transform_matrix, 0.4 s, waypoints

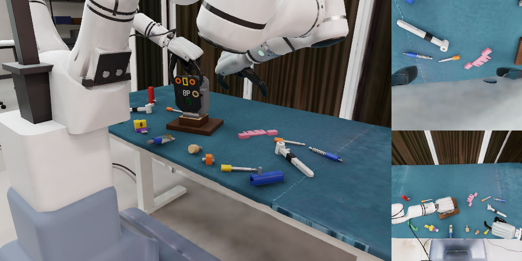R 312 -249 212, 49 1 -87, -3 100 -1, 100, tips -15 71 142, -23 157 148, -24 69 86, -40 74 73, -55 78 62. L 399 39 179, -5 -2 -100, 29 -96 1, 91, tips -10 73 140, 1 154 150, 10 72 83, 28 75 80, 45 79 71. Camera -314 -648 377, 70 63 -35, 67 -74 0
right matrix: -0.873 -0.028 0.488 0.312 -0.029 1.000 0.005 -0.249 -0.488 -0.010 -0.873 0.212; gripper: 0.100; thumb: -0.015 0.071 0.142; index: -0.023 0.157 0.148; middle: -0.024 0.069 0.086; ring: -0.040 0.074 0.073; little: -0.055 0.078 0.062
left matrix: 0.955 0.293 -0.047 0.399 0.292 -0.956 -0.023 0.039 -0.052 0.009 -0.999 0.179; gripper: 0.091; thumb: -0.010 0.073 0.140; index: 0.001 0.154 0.150; middle: 0.010 0.072 0.083; ring: 0.028 0.075 0.080; little: 0.045 0.079 0.071

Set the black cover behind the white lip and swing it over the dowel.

right matrix: -0.877 -0.034 0.479 0.308 -0.030 0.999 0.016 -0.245 -0.479 0.000 -0.878 0.214; gripper: 0.106
left matrix: 0.955 0.293 -0.046 0.402 0.292 -0.956 -0.016 0.038 -0.049 0.002 -0.999 0.178; gripper: 0.047
